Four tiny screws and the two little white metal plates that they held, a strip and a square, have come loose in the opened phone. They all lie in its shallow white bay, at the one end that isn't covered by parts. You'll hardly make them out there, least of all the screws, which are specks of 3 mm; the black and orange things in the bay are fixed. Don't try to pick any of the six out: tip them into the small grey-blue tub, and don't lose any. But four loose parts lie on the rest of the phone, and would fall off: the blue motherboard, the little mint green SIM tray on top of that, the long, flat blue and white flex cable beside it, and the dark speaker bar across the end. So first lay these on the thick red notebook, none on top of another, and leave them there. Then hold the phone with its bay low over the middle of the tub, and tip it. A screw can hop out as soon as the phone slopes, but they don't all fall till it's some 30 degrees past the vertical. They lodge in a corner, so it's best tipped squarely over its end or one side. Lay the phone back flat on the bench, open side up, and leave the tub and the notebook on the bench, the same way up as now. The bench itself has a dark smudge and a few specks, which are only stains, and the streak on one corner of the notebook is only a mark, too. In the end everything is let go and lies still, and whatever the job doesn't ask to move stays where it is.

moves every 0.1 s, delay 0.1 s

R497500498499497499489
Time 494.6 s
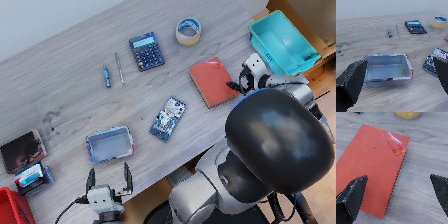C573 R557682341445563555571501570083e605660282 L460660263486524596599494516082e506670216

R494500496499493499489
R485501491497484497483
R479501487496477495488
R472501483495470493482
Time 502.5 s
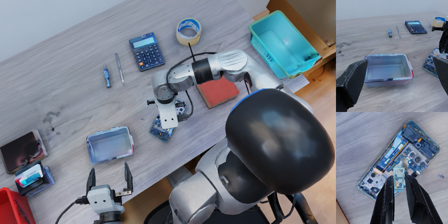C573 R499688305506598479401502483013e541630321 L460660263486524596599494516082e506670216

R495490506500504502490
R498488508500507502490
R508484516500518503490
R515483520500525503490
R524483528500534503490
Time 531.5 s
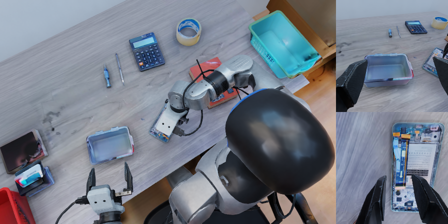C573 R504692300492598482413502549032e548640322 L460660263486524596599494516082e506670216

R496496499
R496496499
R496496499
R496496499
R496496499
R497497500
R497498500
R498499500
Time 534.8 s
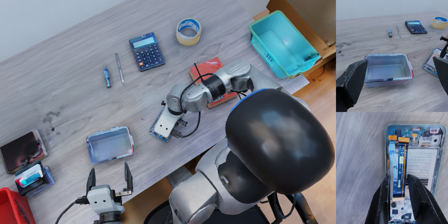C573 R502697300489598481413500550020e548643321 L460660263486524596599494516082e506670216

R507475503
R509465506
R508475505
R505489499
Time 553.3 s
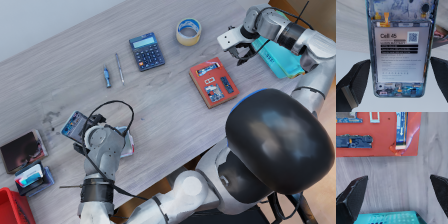C573 R554678357481598491459500591082e591624324 L439663288440572536449500414074e469617226

L517495508511525515490
L518496507512525515490
L518497505513525514490
L518497505514525514490
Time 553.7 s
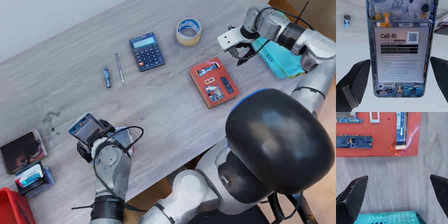C573 R554678357481598491459500591082e591624324 L443664287443558558429500429074e473615219

L518498502515524513490
L519499500517524512490
L517499496517522511490
L516500493517520510490
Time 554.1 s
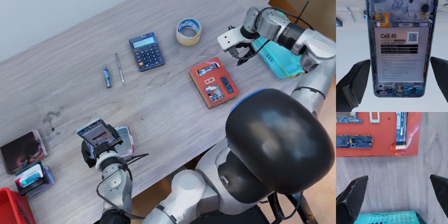C573 R554678357481598491459500591082e591624324 L448665286453540579414501449074e475615217

L516499492517518508490
L515498490517516507490
L512496488517512506490
L511496488516510506490
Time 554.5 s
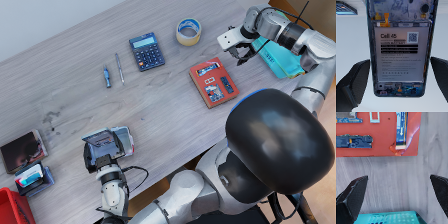C573 R554678357481598491459500591082e591624324 L450666283466521592406501465074e470620221

L509496489515508505490
L508495489514507504490
L506493491514505504490
L505488497515504505490
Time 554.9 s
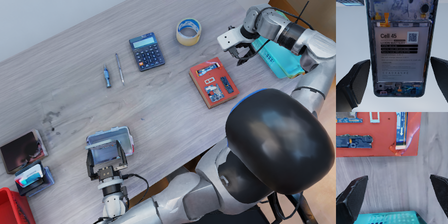C573 R554678357481598491459500591082e591624324 L453669277472509596404502472074e468630224

L501483502519503506490
L501485499518503506490
L501490493520501507490
L501492491522500508490
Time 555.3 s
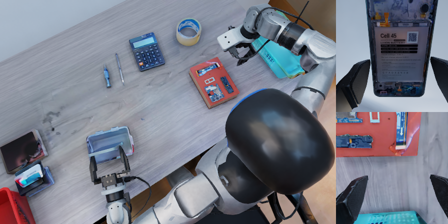C573 R554678357481598491459500591082e591624324 L454669275475492596403503475074e472639217

L503491487521498508490
L502487487519496508490
L504487490513498506490
L504491493509499504490
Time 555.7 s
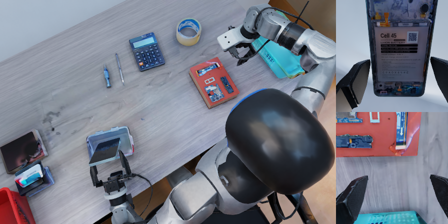C573 R554678357481598491459500591082e591624324 L455667271473469591404503472074e480651213

L504494496504500503490
L505498497e508504496
L505499498e506502496
L507500500
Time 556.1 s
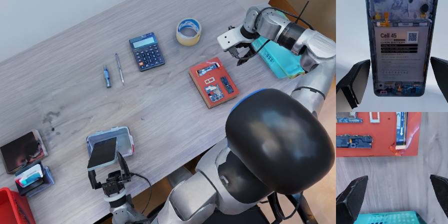C573 R554678357481598491459500591082e591624324 L454665270471463588405501470074e482653213

L507499501
L507500500
L507500500
L507500500
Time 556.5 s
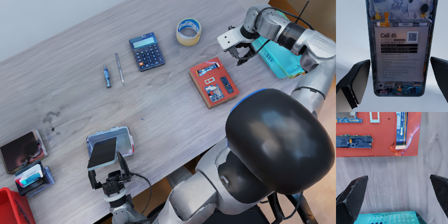C573 R554678357481598491459500591082e591624324 L454665270472463588405501470074e483653212

L506501500
L507501500
L507501500
L506500500
L506500500
L505499501498504499490
L503498503496507498490
L499494508490513497490
L494491512486517495490
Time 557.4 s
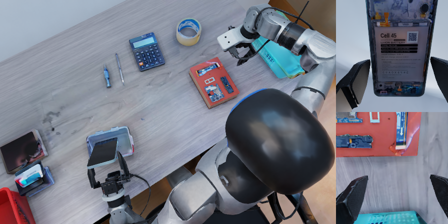C573 R554678357481598491459500591082e591624324 L454664271476467591403500475074e481650212

L490487523480522496490e479455504
L488488530477524494490e479454512
L489487537475525497490
L491488539475523499490
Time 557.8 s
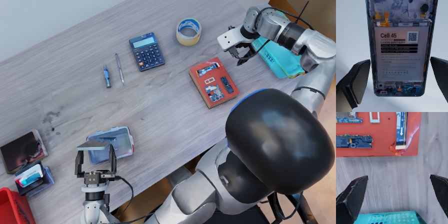C573 R554678357481598491459500591082e591624324 L449660279501492600400499501074e474636215

L498495536474521501490
L505503531473520503490
L514510527471519505490
L517513524471517507490
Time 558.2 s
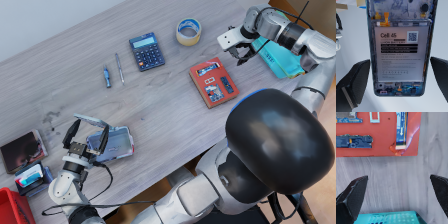C573 R554678357481598491459500591082e591624324 L448655292525515596403500525074e469628222

L521515521472515508490
L522516519474514509490
L520515512479511508490
L516517507482508506490
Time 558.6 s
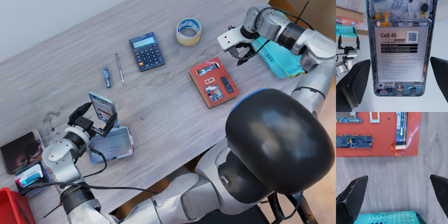C573 R554678357481598491459500591082e591624324 L455655303540545580411500545074e465627229

L515521502484506505490
L515518504485506505490
L519520504484507506490
L521522506482507507490
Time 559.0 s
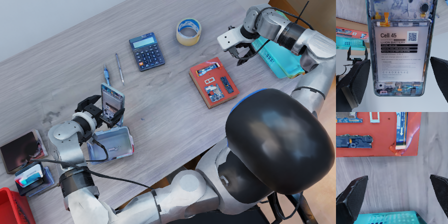C573 R554678357481598491459500591082e591624324 L461656306542560568415499553074e464620236

L531526509477509512490
L540528513473511516490
L546531512470511520490
L548531511470510523490
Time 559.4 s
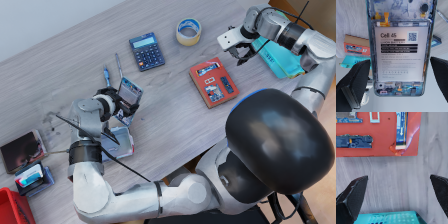C573 R554678357481598491459500591082e591624324 L470660311539577551421500561074e464613244

L544527509472508525490
L543526507474506526490e543480573
L536525505476503526490e553488568
L529527502477500526490
